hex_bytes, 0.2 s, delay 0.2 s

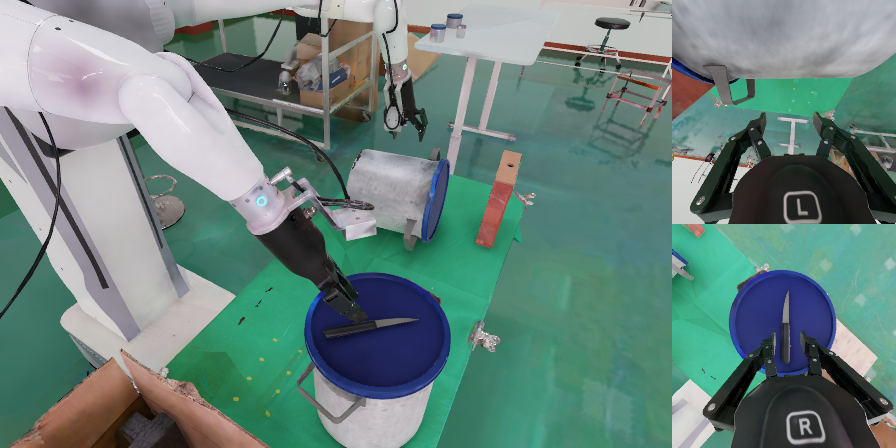R 30 525 426, 50 86 5, 23 -8 -97, 44. L 229 601 1162, 26 93 26, -89 12 44, 80. Camera 841, 0 64 77, 100 0 0

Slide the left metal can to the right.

7828837DE7F082B91FAB58A983299284780280D2C2
